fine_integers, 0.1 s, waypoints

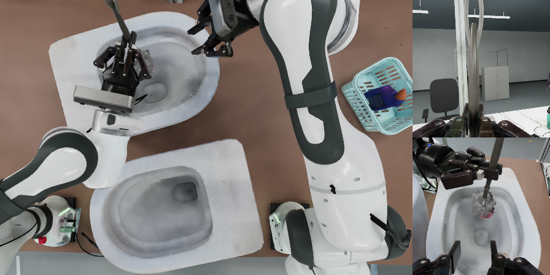R 561 -140 562, -14 71 -69, 98 22 2, 44. L 561 11 585, 98 -20 8, -20 -98 -4, 13. Camera 320 -192 1159, 2 4 -100, 2 -100 -4
56136,-14008,56245,-15143,-19121,-6745,4398,56146,1055,58469,20398,-2495,22144,1320

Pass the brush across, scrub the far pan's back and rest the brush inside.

53854,-11789,64680,-15350,-18445,-7320,4375,52014,-2574,61196,17846,-5225,21710,41
